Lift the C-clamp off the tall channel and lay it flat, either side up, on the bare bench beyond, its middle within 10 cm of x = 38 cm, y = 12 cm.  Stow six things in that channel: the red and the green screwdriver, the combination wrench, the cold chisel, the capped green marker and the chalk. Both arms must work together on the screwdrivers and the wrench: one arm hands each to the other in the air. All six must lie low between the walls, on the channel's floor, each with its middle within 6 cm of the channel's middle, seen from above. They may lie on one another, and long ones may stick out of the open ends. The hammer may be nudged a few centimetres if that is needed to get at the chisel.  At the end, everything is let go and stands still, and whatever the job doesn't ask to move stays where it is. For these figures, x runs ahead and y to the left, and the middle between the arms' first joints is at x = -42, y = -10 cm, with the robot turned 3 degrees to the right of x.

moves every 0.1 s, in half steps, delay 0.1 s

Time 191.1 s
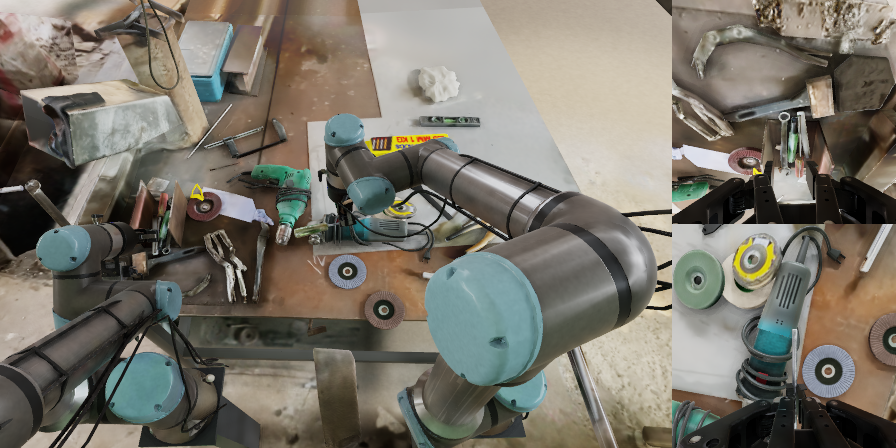C556 R502712391500600500525500403005 L378711384497580559400500495039

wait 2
L521500508498510501500
L575498530498534499500
L660494556499568498500
L755490570501608496500
L727490559503594495500
L790484545507620494500
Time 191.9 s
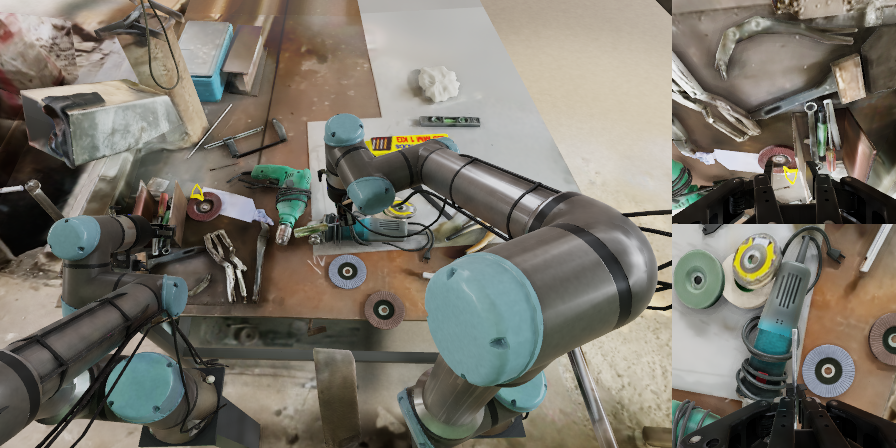C556 R501711391500600500525500403005 L389711389508581558401500512039

L720486526505590494500
L776480505510612491500
L712484497508586493500
L759478473511606488500
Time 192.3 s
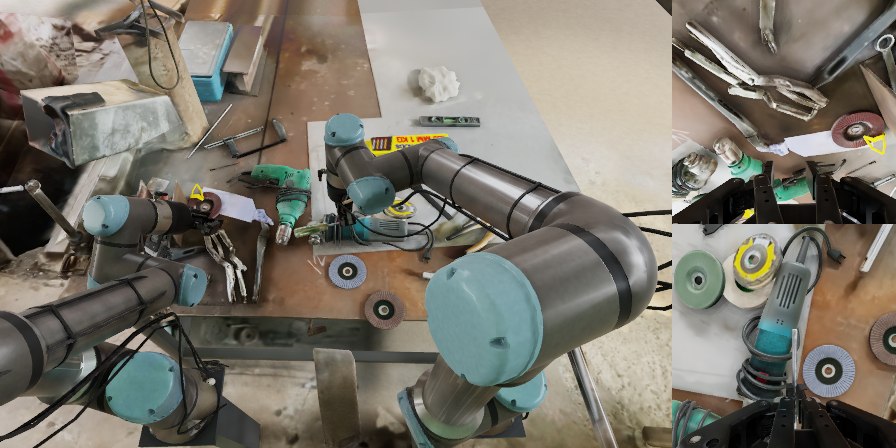C556 R502711391500600500525500403005 L424709394537579549419502558039

L779474448515616485500
L725478451511594488500
L716476440513590486500
L667480443511570488500
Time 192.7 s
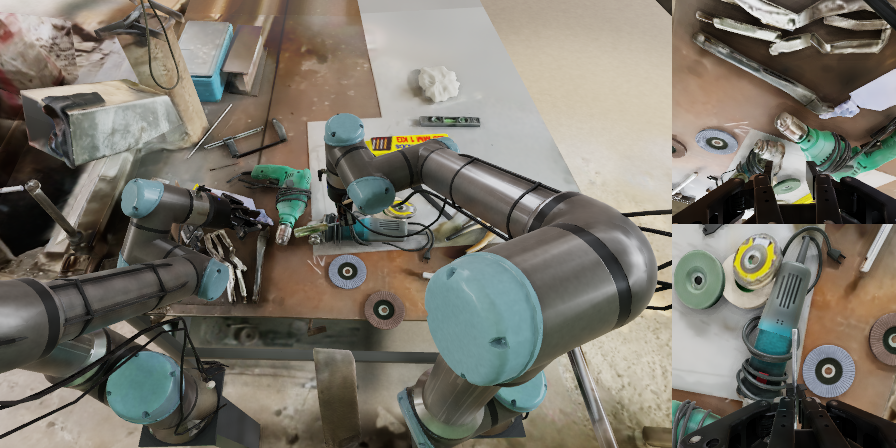C556 R502711391500600500525500403005 L454707390559575531451502587039

L617486458508550491500
L575490472505532494500
L541494484503518497500
L521496492501508498500
